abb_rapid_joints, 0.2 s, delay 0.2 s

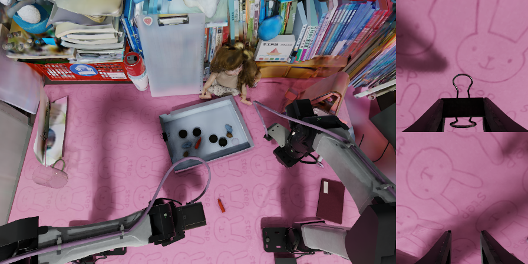R joints 5 86 57 -61 1 -31, 245 -290 92, 0 -1 -100, 58 -81 1, 25. L joints -77 88 51 -53 0 -9, 53 74 57, 0 1 -100, -93 -36 0, 31. Camera 48 -6 822, 37 -1 -93, -2 -100 0
T_ROB_R: MoveAbsJ [5.1,86.4,57.3,-61.1,0.7,-30.6], vmax, fine, tool0;
T_ROB_R: g_MoveTo 25.0;
T_ROB_L: MoveAbsJ [-77.5,88.5,50.8,-52.5,-0.2,-8.6], vmax, fine, tool0;
T_ROB_L: g_MoveTo 30.9;

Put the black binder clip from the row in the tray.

T_ROB_R: MoveAbsJ [3.6,83.0,57.3,-64.2,0.3,-32.5], vmax, fine, tool0;
T_ROB_R: g_MoveTo 24.9;
T_ROB_L: MoveAbsJ [-77.5,87.8,51.0,-52.9,-0.2,-8.6], vmax, fine, tool0;
T_ROB_L: g_MoveTo 16.7;
